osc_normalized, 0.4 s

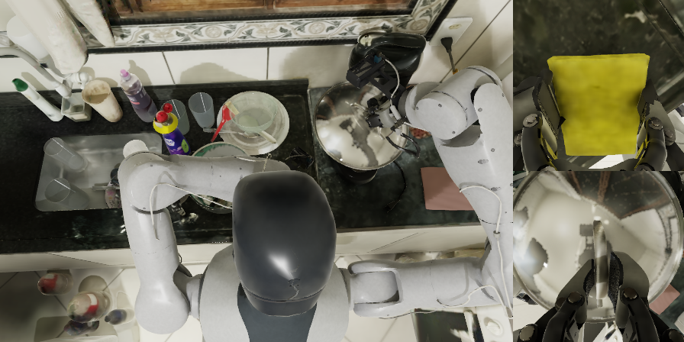R 370 -237 457, 45 22 -87, 57 -82 9, 13. L 315 -79 91, 23 -23 -94, -70 -72 0, 78. Camera 1 28 1105, 35 -1 -94, -4 -100 -1

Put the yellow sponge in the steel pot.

[0.000, 0.000, 0.000, 0.000, 0.000, 0.000, 1.00, 0.063, 0.259, 0.429, -0.003, -0.002, 0.004, -0.17]
